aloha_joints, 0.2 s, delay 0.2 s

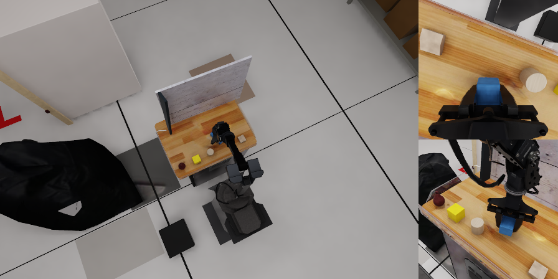R joints -12 5 37 2 46 -32, 258 -50 38, -2 1 -100, -33 94 2, 30. Camera -10 154 1151, 24 -14 -96, -44 -90 2
[-0.213, 0.079, 0.646, 0.026, 0.805, -0.558, 0.53]

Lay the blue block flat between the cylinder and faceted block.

[-0.298, -0.006, 0.788, 0.019, 0.739, -0.470, 0.00]
